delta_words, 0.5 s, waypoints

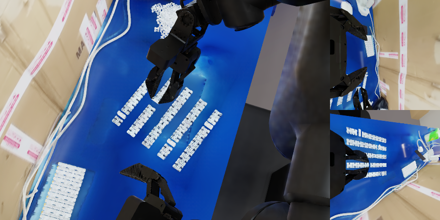R -18 956 321, -34 83 -44, -79 0 61, 19. L -115 787 75, -71 58 40, 47 -4 88, 95. Camera 987, 0 96 29, 100 0 0

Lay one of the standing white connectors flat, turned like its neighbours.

R left 10 up 4 near 14 tipaway 16 tipright 12 close 3
